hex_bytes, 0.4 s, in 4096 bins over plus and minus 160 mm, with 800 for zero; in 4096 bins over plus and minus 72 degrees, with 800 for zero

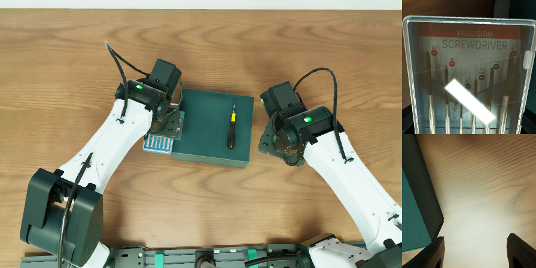R 210 767 217, 4 99 12, 92 1 -39, 48. L -76 797 276, 3 99 13, 99 -1 -13, 70. Camera 912, 3 95 31, 100 -3 0

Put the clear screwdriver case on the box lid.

7F28F382F7F57F4849838904B778597FE800829B4F
